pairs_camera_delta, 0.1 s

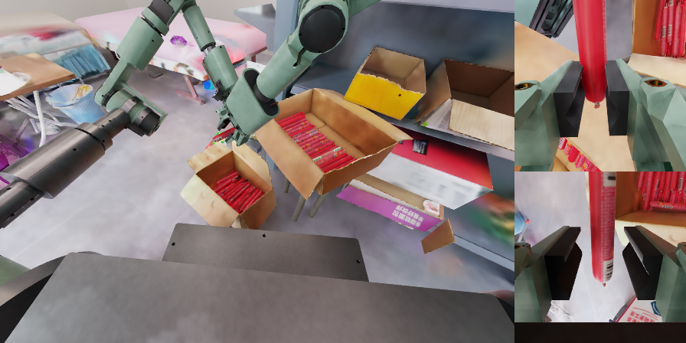R -86 -108 488, -49 19 85, 52 84 11, 30. L -39 -155 544, 43 83 35, -58 -4 81, 13. Base. Head 5 52. Camera 876, 0 -62 -79

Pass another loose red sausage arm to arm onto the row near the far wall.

R: position x=-5 y=+1 z=+6 grip=-30 | L: position x=+0 y=+0 z=+0 rotation rx=+0.0 ry=-0.1 rz=+0.0 grip=-13 | base forward=+0 left=+0 turn_left=+0.0 | head pan=-0.2 tilt=-0.1
